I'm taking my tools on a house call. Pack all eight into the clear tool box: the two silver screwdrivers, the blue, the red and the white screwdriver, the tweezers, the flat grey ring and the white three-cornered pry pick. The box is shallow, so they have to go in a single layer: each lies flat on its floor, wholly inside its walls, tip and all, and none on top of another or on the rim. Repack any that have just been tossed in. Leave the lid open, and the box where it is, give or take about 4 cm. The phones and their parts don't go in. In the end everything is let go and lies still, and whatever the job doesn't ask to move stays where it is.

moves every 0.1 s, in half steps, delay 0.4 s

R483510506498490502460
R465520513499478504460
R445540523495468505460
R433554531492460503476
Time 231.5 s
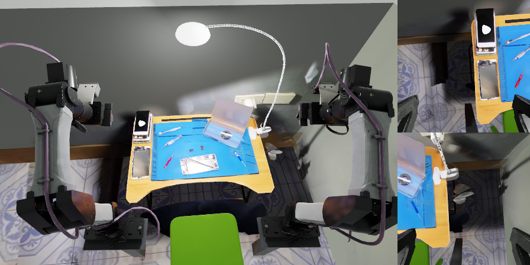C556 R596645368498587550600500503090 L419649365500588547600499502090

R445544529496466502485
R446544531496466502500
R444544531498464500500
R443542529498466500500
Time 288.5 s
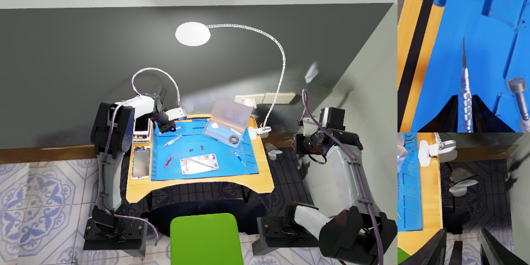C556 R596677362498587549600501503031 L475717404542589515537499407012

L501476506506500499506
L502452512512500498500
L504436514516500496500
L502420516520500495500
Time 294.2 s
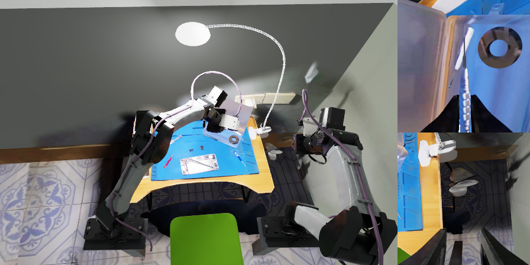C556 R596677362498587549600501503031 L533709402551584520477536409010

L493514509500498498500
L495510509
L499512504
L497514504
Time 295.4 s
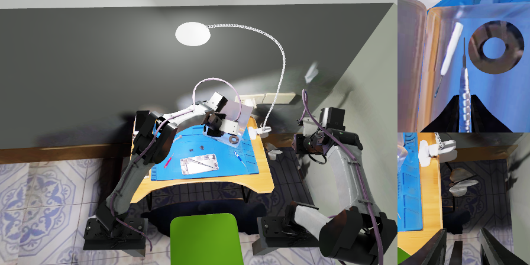C556 R596677362498587549600501503031 L534716401551584519476535410010

L493498507
L493498507
L493498507
L493498507
L493498507
L495498505
L496498502
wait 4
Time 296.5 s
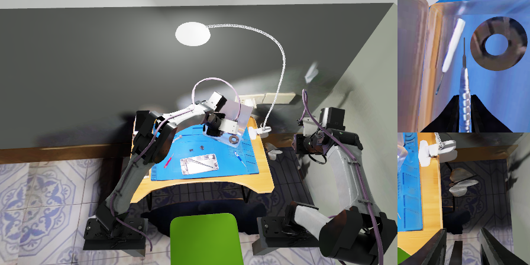C556 R596677362498587549600501503031 L533716402551584520477536409010

L500496500500500498514
L500496500500500498507
hold
L499500494
L498498496
L498500496
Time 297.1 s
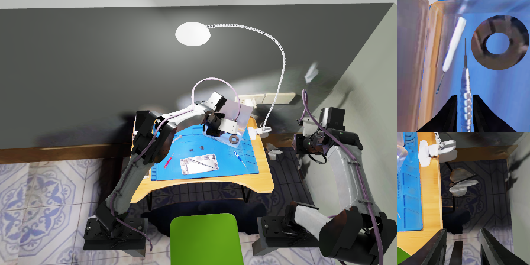C556 R596677362498587549600501503031 L533716403551583520477536410017

L499498496
L502468500504500498500
L504438503509500495500
L505422505511500493500
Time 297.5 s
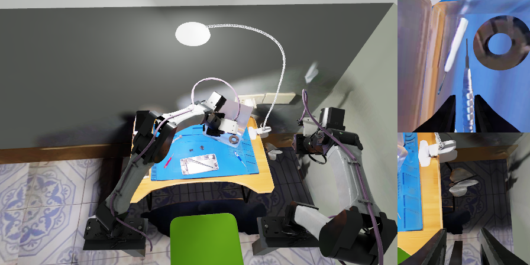C556 R596677362498587549600501503031 L533716403552583520477536410017

L507406505513500490500
L493386509511492494500
L479376509508486499500
L449404498500474502500
L426428491494464503500
L428454489492468503500
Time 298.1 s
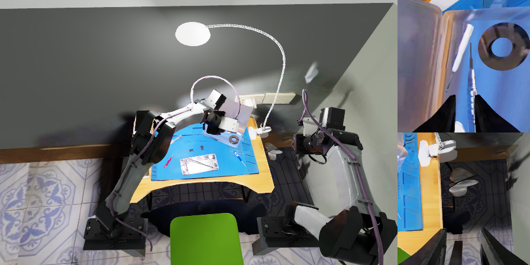C556 R596677362498587549600501503031 L533711403553582522478539411017

L422472490490464503519
L420478488488462502519
L432478487490466501510
L431466493494464497500
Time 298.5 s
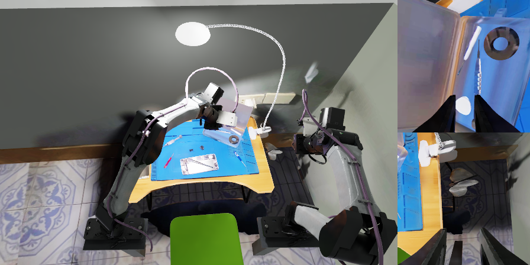C556 R596677362498587549600501503031 L527701402551582526485538409017

L427462493494462497500
L439466494496466497500
L435468496496464497500
L428472491493462495500
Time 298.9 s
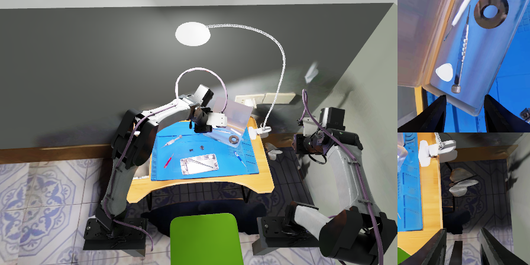C556 R596677362498587549600501503031 L516702398545586526498529404036

L438474492496468497500
L434470490493466493500
L434468486490464487500
L422474474485460490500
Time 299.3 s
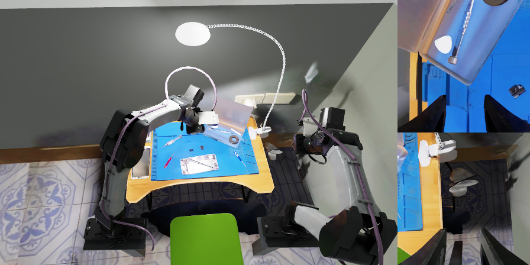C556 R596677362498587549600501503031 L505702396541587527513523404036

L418476472483460490500
L437476478487468492500
L434486476487466492500
L427492479489462489500
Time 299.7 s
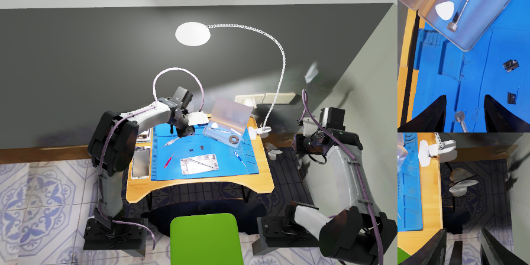C556 R596677362498587549600501503031 L494702392538589527529516406036

L427514481489464489500
L438524490493468489500
L464522499499476490500
L486522502501486492500
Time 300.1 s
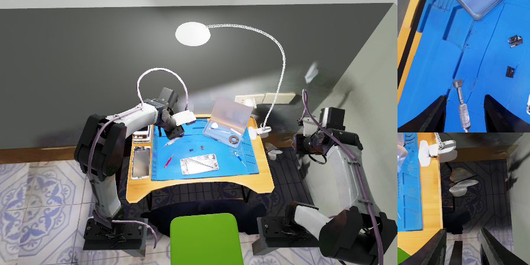C556 R596677362498587549600501503031 L482702389536589526545508411036

L499516508503492494500
L504514512503494496500
L501520510
L499524506
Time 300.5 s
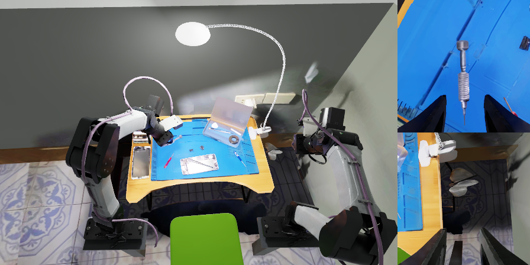C556 R596677362498587549600501503031 L471709385534591525559500419036

L498524502496496501500
L498520502498498500500
L499518504
L498516502500500502500
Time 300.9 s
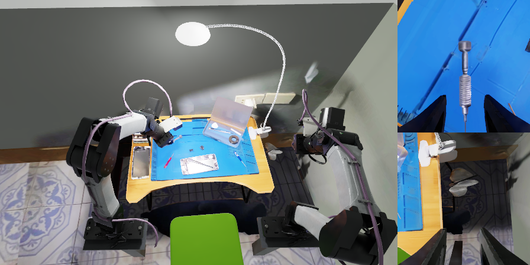C556 R596677362498587549600501503031 L472711385536589527560500420036

L498516502
L498516502
L498512500
L498508500
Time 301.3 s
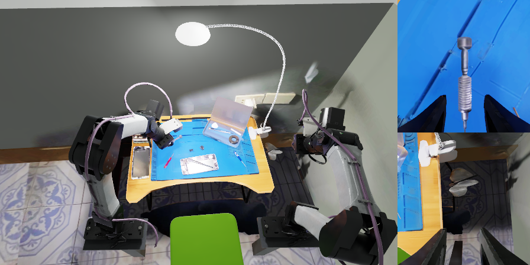C556 R596677362498587549600501503031 L472714385536590526560500420036

L496506501
L498504500
L498504500
L498504500
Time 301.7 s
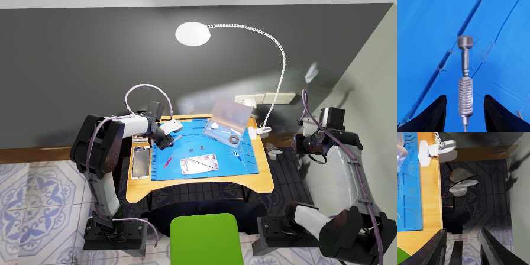C556 R596677362498587549600501503031 L472716386536590526560499420036

L498504500
L496504501
L498504500
L498504500
L498504500
L498504500
L498504500
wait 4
L498502500
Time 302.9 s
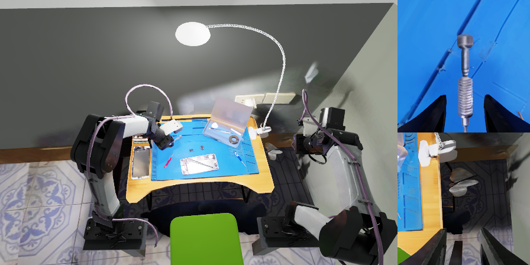C556 R596677362498587549600501503031 L472716386536590526560499420036

L498506498
L500506498
L500506498
L500504498498500500495
L502502498498500500495
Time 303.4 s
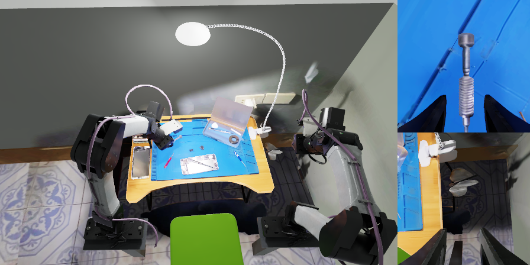C556 R596677362498587549600501503031 L471717386535590526560500420036

L502500498498500500493
L502498498498500500493
L502498498500500500493
L502498498500500500493
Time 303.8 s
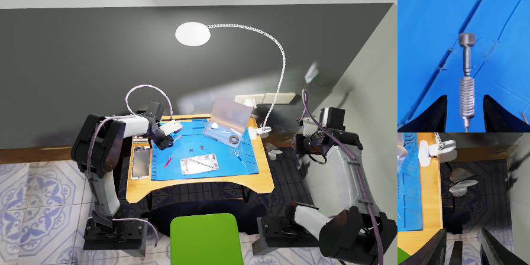C556 R596677362498587549600501503031 L471717386535590526560500420033

L502498498500500500493
L502498498500500498493
L502498498500500498493
L502498498498500498493
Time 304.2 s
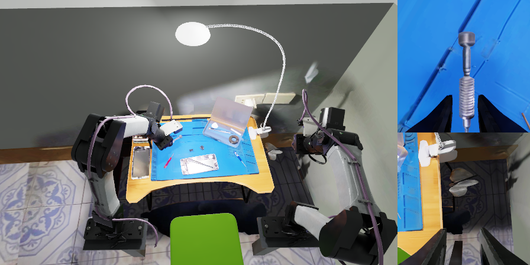C556 R596677362498587549600501503031 L471717386535590526560500420023

L502498498498500498494
L502498498500500498495
L502498498500500498495
L502480502504500498506
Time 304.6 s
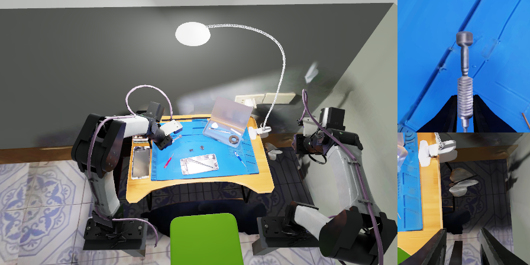C556 R596677362498587549600501503031 L471717386535590526560500420014

L505462507510500497500
L506446511513502494500
L506430515519500493500
L518404514517506494500
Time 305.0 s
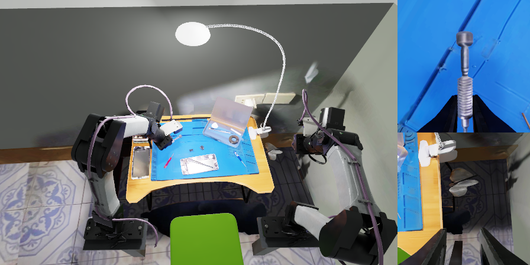C556 R596677362498587549600501503031 L471717386535590526560500420014

L530388510514510496500
L554408509506522501500
L576434510504534503500
L587464505503544508500
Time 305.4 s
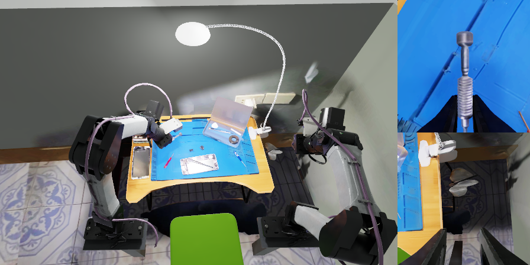C556 R596677362498587549600501503031 L471713387536589530560502420014

L589492501501548510500
L585506499501548510500
L585500503505550507500
L590492509509550505500
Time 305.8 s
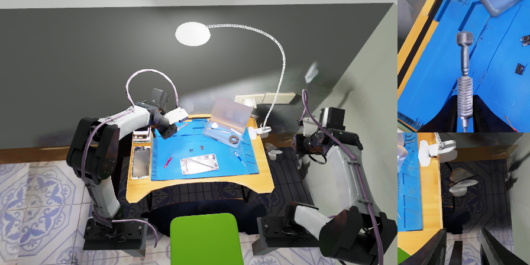C556 R596677362498587549600501503031 L480700391539586532552507415014

L592488510510552503500
L594488508508552503500
L595490504508552503500
L593492502508552501500
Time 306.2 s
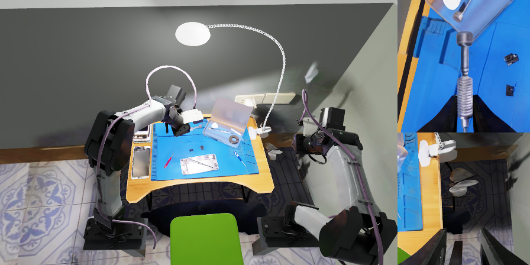C556 R596678362498587549600501503031 L493702393541588524531511406014

L591496498506552501500
L562496494502540500500
L556500493502536500500
L549500490500534500500
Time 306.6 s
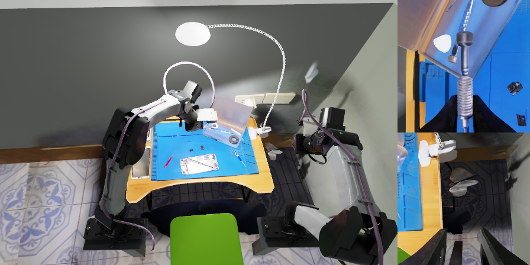C556 R596678362498587549600501503031 L508701398544588519508518402014

L554498493502532500500
L541510489500526498500
L525520479496518499500
L516524480496512499500
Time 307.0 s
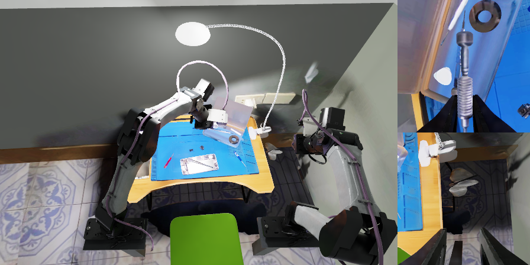C556 R596678362498587549600501503031 L518702400546588514489522403014

L512522486496510499500
L512524486496508497500
L515522488498508496500
L509514493498506496500
